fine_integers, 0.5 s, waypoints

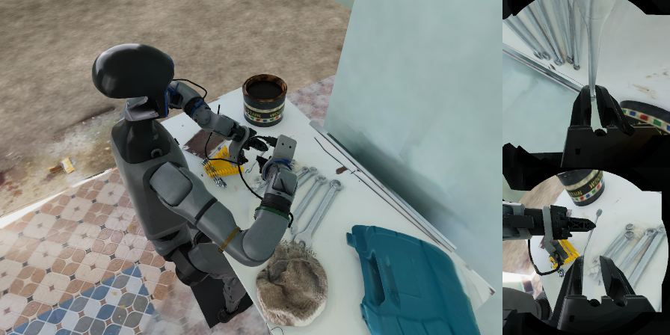R 263 -80 117, 30 73 -61, 68 -61 -40, 23. L 318 11 61, 66 -29 -69, -12 87 -48, 9. Camera -66 -517 783, 34 53 -78, 84 -54 0
26345,-7963,11662,-22203,-7558,-7584,2318,31774,1113,6148,-3699,23753,-5562,887

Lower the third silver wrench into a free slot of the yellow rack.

26782,-4758,10934,-22153,-7613,-7435,2348,31317,2333,8470,-5409,21309,-7739,0
